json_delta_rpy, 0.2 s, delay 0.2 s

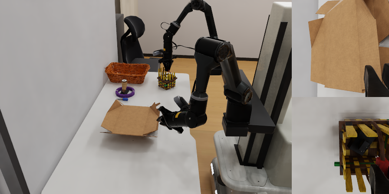R 291 -314 131, -3 1 -100, -71 -71 1, 9. L 301 319 154, 60 -62 -51, -63 2 -77, 16. Camera 276 1183 758, 9 -87 -49, -99 -11 0

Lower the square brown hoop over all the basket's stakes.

{"right": {"position": {"x": 0.6, "y": 0.7, "z": -3.5}, "rotation": {"roll": 0.0, "pitch": -0.2, "yaw": 0.1}, "grip": 0.00}, "left": {"grip": 0.17}}
